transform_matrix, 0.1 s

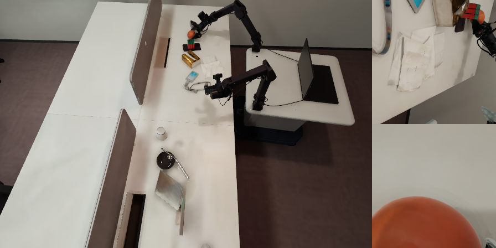R 587 -390 33, 71 26 -66, 33 -95 -2, 87. L 343 275 202, 34 -80 -50, 22 -45 87, 87. Camera 421 1155 1258, 6 -45 -89, -99 -14 0
right matrix: 0.629 0.326 0.706 0.587 0.202 -0.945 0.257 -0.390 0.751 -0.019 -0.660 0.033; gripper: 0.087
left matrix: 0.915 0.218 0.340 0.343 0.403 -0.451 -0.797 0.275 -0.020 0.866 -0.500 0.202; gripper: 0.087

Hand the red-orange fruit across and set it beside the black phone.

right matrix: 0.628 0.318 0.711 0.591 0.201 -0.948 0.246 -0.391 0.752 -0.012 -0.659 0.030; gripper: 0.046
left matrix: 0.915 0.218 0.340 0.343 0.403 -0.450 -0.797 0.275 -0.021 0.866 -0.500 0.202; gripper: 0.088
